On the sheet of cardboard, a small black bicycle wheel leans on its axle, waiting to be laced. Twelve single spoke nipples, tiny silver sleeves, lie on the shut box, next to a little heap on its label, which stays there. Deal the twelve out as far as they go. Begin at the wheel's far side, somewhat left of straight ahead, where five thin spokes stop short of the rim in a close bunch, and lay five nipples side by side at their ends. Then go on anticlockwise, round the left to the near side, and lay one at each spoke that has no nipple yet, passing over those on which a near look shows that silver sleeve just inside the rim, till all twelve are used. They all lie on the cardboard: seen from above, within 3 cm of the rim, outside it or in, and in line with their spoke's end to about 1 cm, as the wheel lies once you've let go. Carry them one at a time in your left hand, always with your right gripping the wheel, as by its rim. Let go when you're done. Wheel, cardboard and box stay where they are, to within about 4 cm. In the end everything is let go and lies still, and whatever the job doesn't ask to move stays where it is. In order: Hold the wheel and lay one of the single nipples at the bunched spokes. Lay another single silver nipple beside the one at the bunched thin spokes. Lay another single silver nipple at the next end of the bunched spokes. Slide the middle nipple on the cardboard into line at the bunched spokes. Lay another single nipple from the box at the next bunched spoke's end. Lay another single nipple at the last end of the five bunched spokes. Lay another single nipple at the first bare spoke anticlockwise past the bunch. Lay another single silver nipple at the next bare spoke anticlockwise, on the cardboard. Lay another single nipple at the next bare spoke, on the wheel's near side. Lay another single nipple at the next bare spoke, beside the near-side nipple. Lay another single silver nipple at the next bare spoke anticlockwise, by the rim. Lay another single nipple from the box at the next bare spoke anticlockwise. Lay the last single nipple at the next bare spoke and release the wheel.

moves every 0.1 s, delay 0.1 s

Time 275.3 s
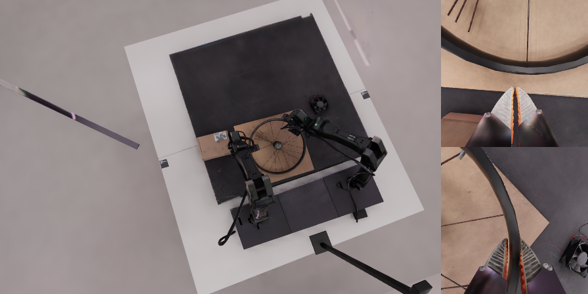C580 R599805340486592537551474582014 L535818303525595517527510404004

L505474507508504500500
L503481505506502500500
L502489503503501499500
L501495501
hold
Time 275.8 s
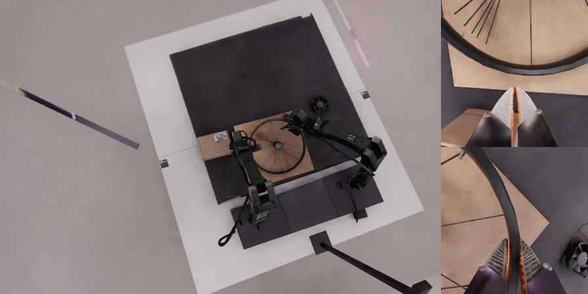C580 R599805340486592537551474582014 L537811305526594524524518404004

L499498501
L498498502
L498498503
L498499503
hold
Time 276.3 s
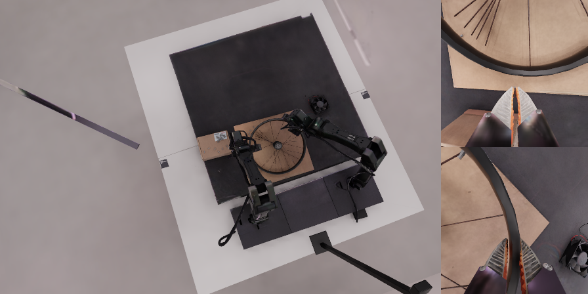C580 R599805340486592537551474582014 L537811305527594523523517404004

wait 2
L499509498497499500500
L499517496495499499500
L500527493492499498500
L500534491489499497500
L501535491489499497500
L501530491490499498500
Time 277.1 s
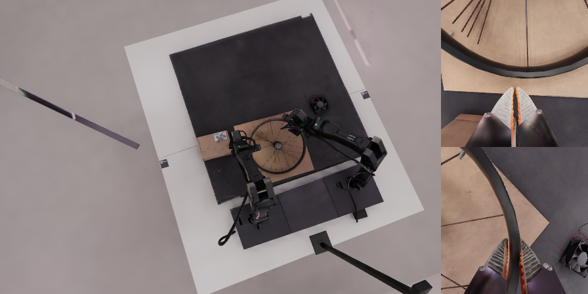C580 R599805340486592537551474582014 L537816304528594518524512404004

L501524492492499498500
L501522493493499498500
L501521493493499498500
L501518494494500499500
L501517494495500499500
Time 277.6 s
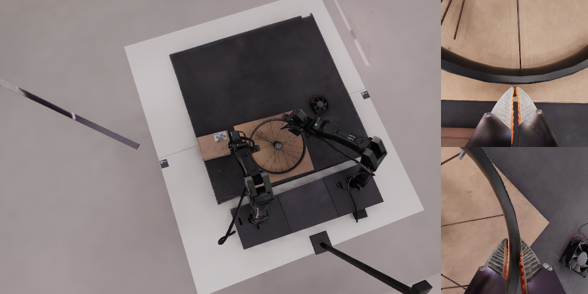C580 R599805340486592537551474582014 L538821302530595512524505403004

L501517494495499499500
L500516494495499499500
L501518493494499499500
L501518493494500499500
L501517493495500499500
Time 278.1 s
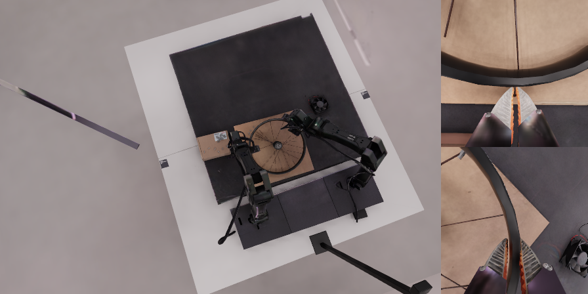C580 R599805340486592537551474582014 L538823301531595510524502403004

L500514494496499499500
L500512495496499499500
L500512495496500499500
L500511495496500499500
L500511495497500499500
L500509495
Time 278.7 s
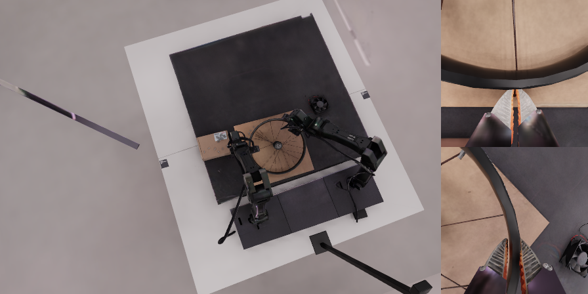C580 R599805340486592537551474582014 L538825301532595508524500403004

L500506497
L500504497
L500503498
L500502498
L500502498
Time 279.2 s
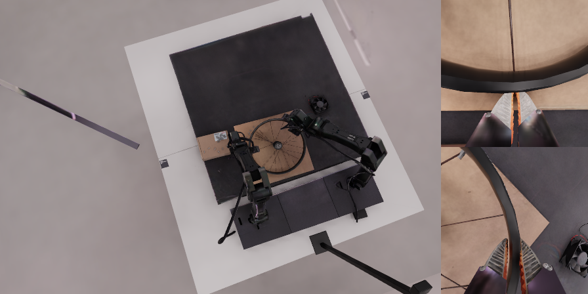C580 R599805340486592537551474582014 L539827300532595507524499403004

L500502498
L500502498
L500502497
L500502497
L500502497
L500502497
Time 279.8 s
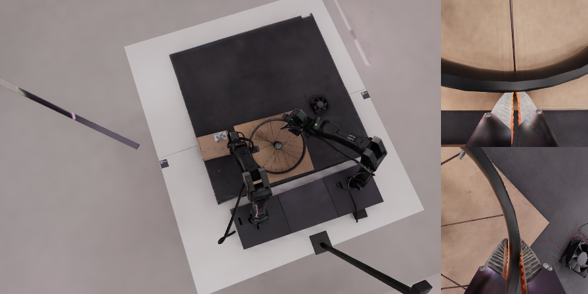C580 R599805340486592537551474582014 L538827300533594507524499403004

L500502497
L500502497
L500502497498500501514
L500502498498500501509
L500502496498500501505
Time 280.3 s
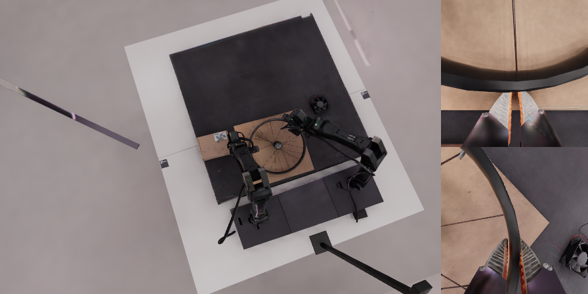C580 R599805340486592537551474582014 L538827301533594509524501403011

L501502493496500501500
L501502493496500501500
L501502493496500501500
L501502493496500501500
L500494497499500501500
L498486500502499502500
L497475504506499503500
L496464508509499504500
L495451514514500505500
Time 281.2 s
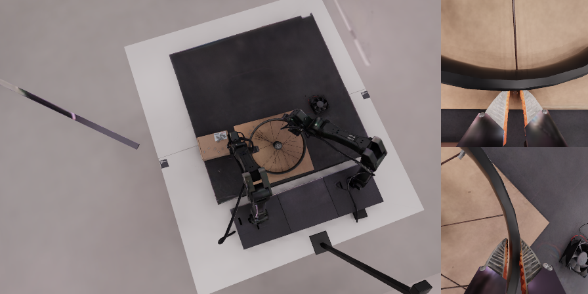C580 R599805340486592537551474582014 L538826300532595508524500403014

L493442522519500506500
L499434521518503506500
L505429518515506505500
L495429515510503506505
L485429514506499507505
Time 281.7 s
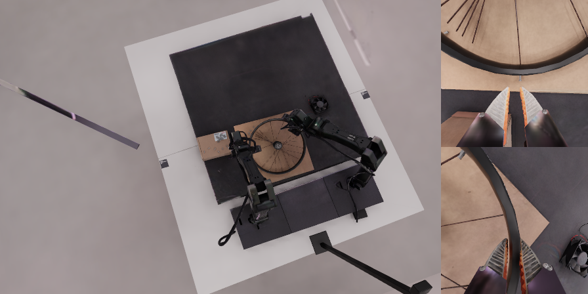C580 R599805340486592537551474582014 L537810302527595517523511403014

L471439509504496509500
L464448504502494509500
L459456501501492509500
L455464502501493510500
L453473503500494511500
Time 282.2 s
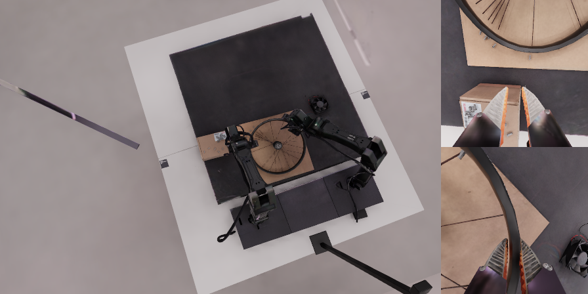C580 R599805340486592537551474582014 L527794304518597518527512405018

L451481503498495511500
L460485504499496509500
L460487505500497509500
L457489504500497509500
L450490505500497510500
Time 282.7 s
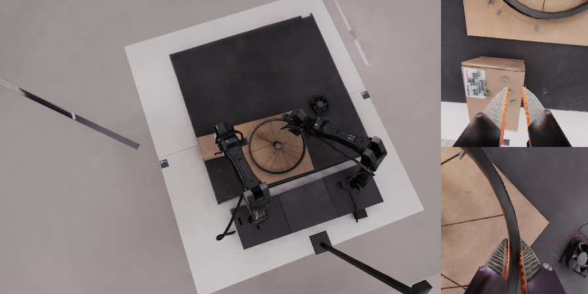C580 R599805340486592537551474582014 L513792303509599511533508406018

L457490506501498509500
L458493505500499509500
L461494506500499508500
L460495507500499508500
L466494506501499507500
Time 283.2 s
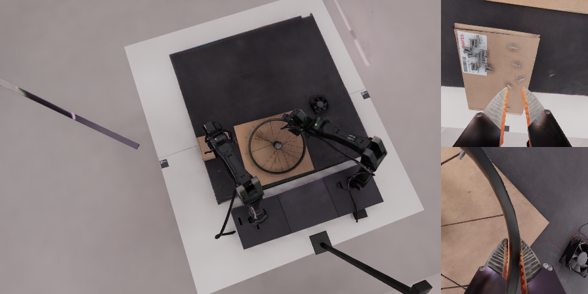C580 R599805341486592537551474582014 L498795302502600505537504407018

L472494506502500506500
L476494508503501505500
L477494510503501504500
L479495510503501504500
L481493509503501504500
